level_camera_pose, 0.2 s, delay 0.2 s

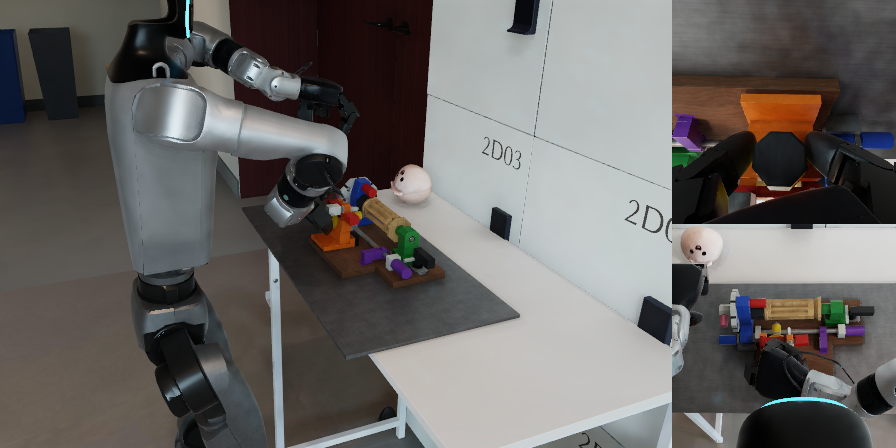R -21 455 1038, 55 79 27, -44 0 90, 33, tips -16 63 128, -16 104 125, -50 44 59. L -7 332 1183, 18 98 -4, 96 -17 20, 31, tips 10 63 124, 11 102 130, 46 41 54. Camera 514, 0 40 92, 100 -1 0
R495614509555579527456500590033t500500500i500500500m500500500 L498583546518598496596483520031t500500500i500500500m500500500

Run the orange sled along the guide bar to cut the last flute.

R494615509555579526456500590066i500501500 L498583546518598496596483520036i500499500
